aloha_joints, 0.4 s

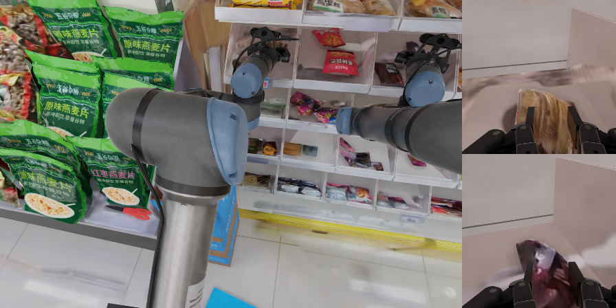R joints -86 -137 -91 27 68 7, 852 -463 27, 89 -33 -33, -35 -94 0, 35. L joints -99 -142 -81 24 85 1, 871 -13 32, 92 -23 -32, -24 -97 0, 34. Camera 79 -2 609, 52 12 -84, 12 -99 -6
[-1.722, -2.470, -1.411, 0.416, 1.490, 0.012, 0.39, -1.505, -2.386, -1.582, 0.467, 1.179, 0.127, 0.40]

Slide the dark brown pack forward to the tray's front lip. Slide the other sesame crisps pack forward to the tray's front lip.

[-1.741, -2.413, -1.495, 0.398, 1.527, 0.004, 0.40, -1.509, -2.341, -1.656, 0.471, 1.187, 0.137, 0.40]
